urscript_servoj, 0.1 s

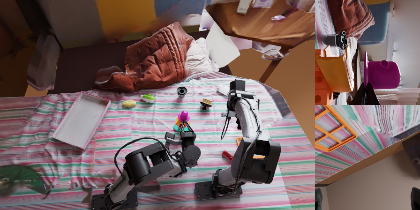R joints -16 86 67 -60 44 -80, 246 -421 176, -6 -70 -71, 87 -38 31, 93. L joints -72 120 47 73 -69 -90, 279 -118 137, 100 -5 0, 0 -1 100, 1. Camera -95 31 943, 52 -4 -85, -11 -99 -2
servoj([-0.2845, 1.4992, 1.1647, -1.0421, 0.7630, -1.4045]) # right
rq_move(14) # right
servoj([-1.2583, 2.1017, 0.8287, 1.2685, -1.2042, -1.5712]) # left
rq_move(251) # left

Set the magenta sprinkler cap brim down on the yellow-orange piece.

rq_move(11) # right
servoj([-1.2586, 2.1011, 0.8480, 1.2668, -1.2135, -1.5657]) # left
rq_move(255) # left
